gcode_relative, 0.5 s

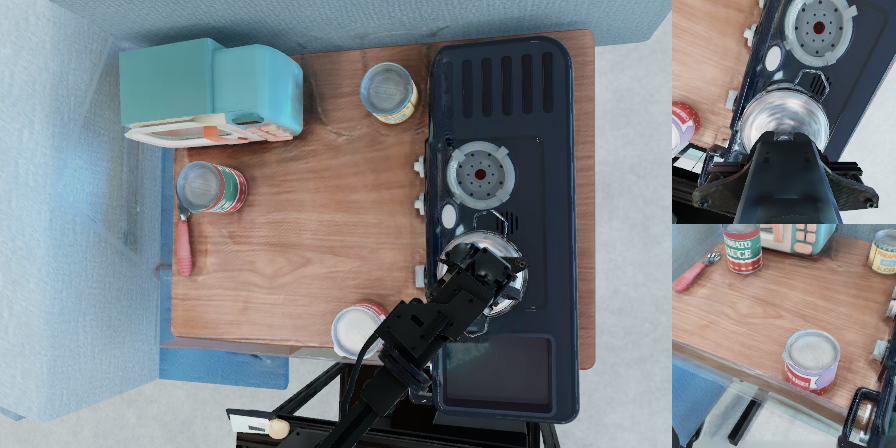R 311 -213 124, 2 -1 -100, 40 -92 2, 16. Camera 357 -237 749, 1 28 -96, 5 -96 -28

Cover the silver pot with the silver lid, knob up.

G91 G1 X1.1 Y1.2 Z-6.3 A0.0 B0.1 C0.2 S30.3
